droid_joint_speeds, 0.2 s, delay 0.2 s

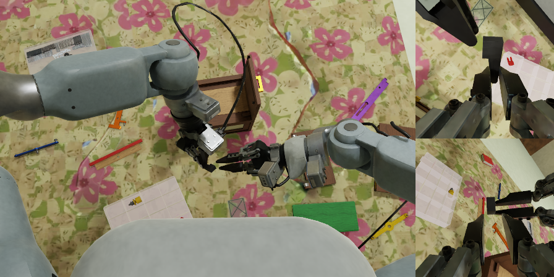R joints -25 27 -55 102 -19 38 -10, 275 -32 280, -4 91 -42, 59 35 73, 21. L joints -10 -61 73 -91 -19 14 73, 281 13 261, -47 -18 -86, -68 69 23, 9. Camera 97 6 1200, 26 0 -97, -2 -100 0

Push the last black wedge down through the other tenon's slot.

[-0.02, 0.07, -0.01, -0.02, -0.02, -0.05, 0.00, 0.80, 0.00, 0.00, 0.00, 0.00, 0.00, 0.00, 0.00, 1.00]
